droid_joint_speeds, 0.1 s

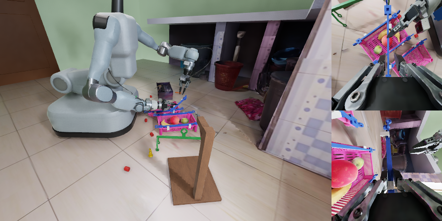R joints -72 59 -28 88 -54 -34 35, 387 -62 193, 96 26 -12, 12 3 99, 15. L joints 5 -65 40 -80 9 25 87, 425 1 269, -24 -27 -93, -90 43 11, 23. Camera 328 -1060 712, -2 87 -49, 100 3 0

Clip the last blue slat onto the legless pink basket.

[-0.29, 0.17, 0.48, 0.00, -0.52, 0.28, -0.23, 1.00, 0.01, 0.00, 0.12, 0.03, -0.08, -0.01, -0.13, 0.76]
